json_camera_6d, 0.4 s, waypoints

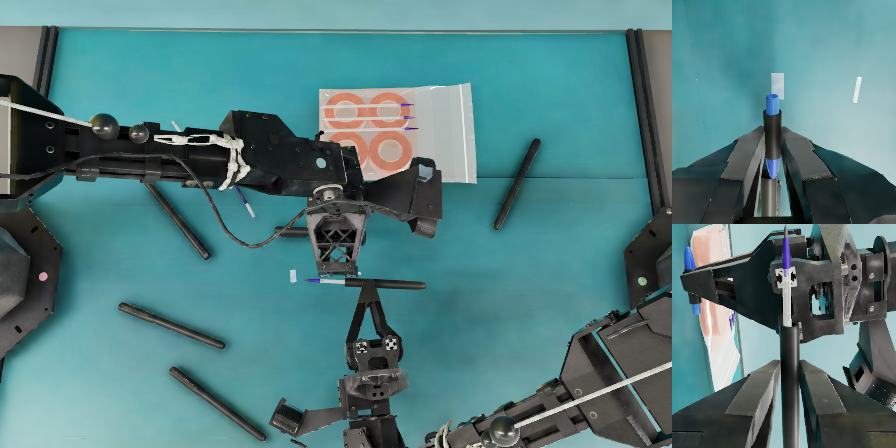R 35 77 710, -10 -95 28, 0 -28 -96, 9. L 11 7 803, 11 29 95, -2 96 -29, 6. Camera 801, 0 -30 -95
{"right": {"position": [0.035, 0.077, 0.710], "rotation": [-0.995, 0.099, -0.026, -0.003, -0.284, -0.959], "gripper": 0.009}, "left": {"position": [0.011, 0.007, 0.803], "rotation": [0.994, -0.011, -0.113, -0.023, 0.956, -0.294], "gripper": 0.006}}

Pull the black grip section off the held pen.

{"right": {"position": [0.038, 0.079, 0.706], "rotation": [-0.995, 0.102, -0.022, -0.008, -0.290, -0.957], "gripper": 0.000}, "left": {"position": [0.013, 0.010, 0.825], "rotation": [0.993, -0.009, -0.118, -0.027, 0.956, -0.294], "gripper": 0.000}}
